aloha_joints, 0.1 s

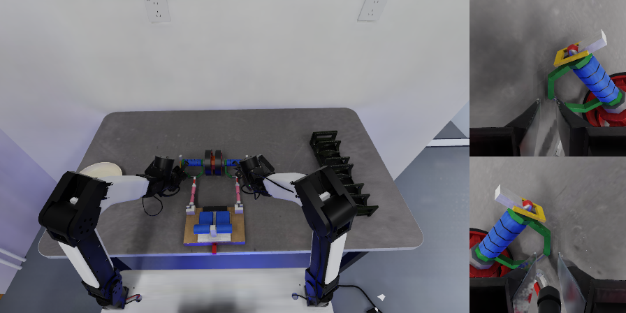R joints 31 106 56 4 10 69, 416 -99 48, 66 18 -73, -47 -65 -59, 20. L joints -19 103 51 6 -2 -61, 417 154 44, 64 -20 -74, 45 -68 58, 16. Camera -126 -53 815, 64 -1 -76, -1 -100 0
[-0.340, 1.798, 0.887, 0.100, -0.038, -1.061, 0.18, 0.539, 1.844, 0.974, 0.066, 0.174, 1.210, 0.23]

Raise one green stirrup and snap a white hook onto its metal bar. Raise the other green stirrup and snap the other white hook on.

[-0.338, 1.803, 0.890, 0.119, -0.028, -1.058, 0.18, 0.539, 1.844, 0.974, 0.066, 0.174, 1.210, 0.22]
